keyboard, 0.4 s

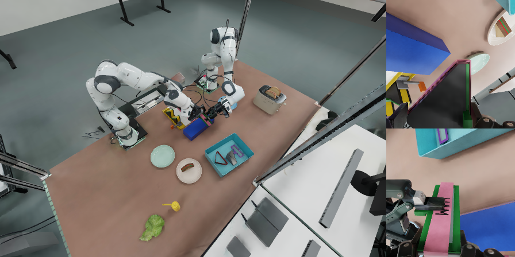R 76 947 753, 56 81 19, -76 59 -29, 45. L 102 979 754, -77 57 -28, 2 -42 -91, 78. Camera 1204, 0 83 55, 100 0 0

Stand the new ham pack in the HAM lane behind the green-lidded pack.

R> x40 L> a1 r1 z6
